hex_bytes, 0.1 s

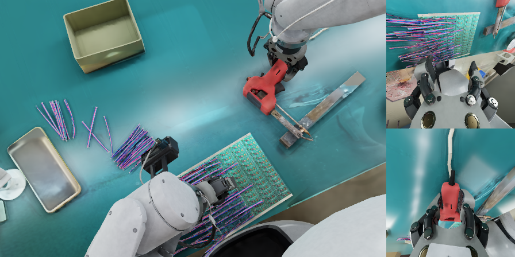R 207 830 390, 10 99 -3, 78 -9 -61, 39. L 39 734 85, 37 90 21, 77 -43 47, 78. Camera 850, 0 96 28, 100 0 0

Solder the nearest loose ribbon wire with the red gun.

7FB8018048007F7804FFF800800800800800800565
